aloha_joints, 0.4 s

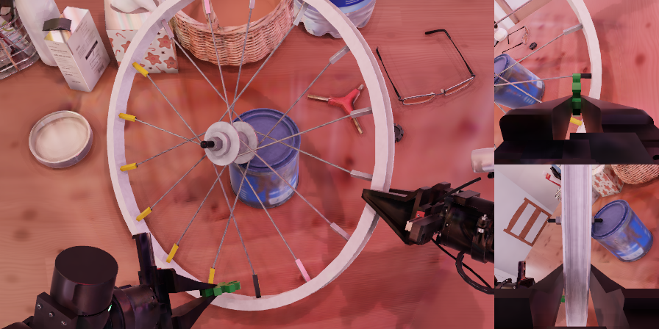R joints 7 68 33 15 -49 31, 311 -133 210, 52 81 -28, 45 -54 -71, 22. L joints -34 70 26 9 22 -129, 240 64 107, 40 -74 -54, -88 -14 -45, 9. Camera -7 -15 844, 50 4 -87, -1 -100 -5
[-0.596, 1.221, 0.450, 0.156, 0.381, -2.257, 0.10, 0.114, 1.195, 0.571, 0.256, -0.853, 0.537, 0.25]

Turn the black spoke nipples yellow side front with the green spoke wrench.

[-0.562, 1.224, 0.422, 0.203, 0.439, -2.230, 0.00, 0.119, 1.177, 0.544, 0.306, -0.830, 0.577, 0.00]
